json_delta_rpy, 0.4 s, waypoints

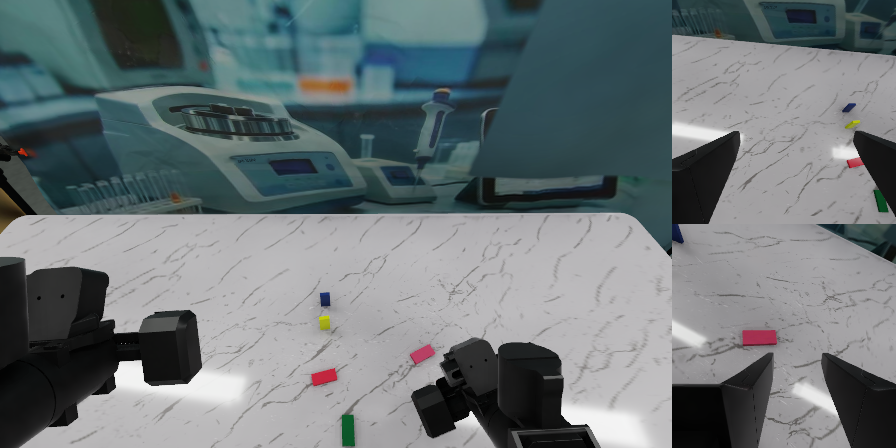R 386 -202 83, 75 5 -66, 29 -92 27, 36. L 359 211 267, 74 -4 -68, 3 -100 9, 86. Camera 182 -11 619, 69 1 -72, 1 -100 -1

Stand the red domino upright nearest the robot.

{"right": {"position": {"x": -0.1, "y": 0.1, "z": -0.1}, "grip": 0.44}, "left": {"position": {"x": 24.1, "y": -37.4, "z": -42.2}, "rotation": {"roll": -20.1, "pitch": 10.7, "yaw": 9.7}}}
